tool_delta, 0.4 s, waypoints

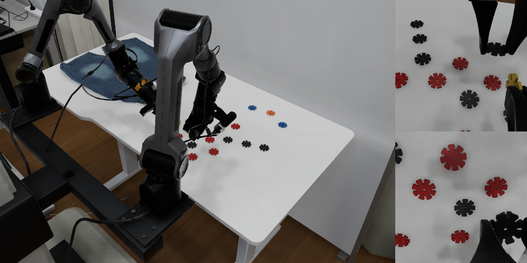R -3 699 798, -18 98 8, -58 -4 -82, 31. L -79 686 857, 70 47 -54, -58 -7 -81, 2. Camera 794, 0 66 76, 100 0 0

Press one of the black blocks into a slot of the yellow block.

R471504494502498504469 L503500505500498508498
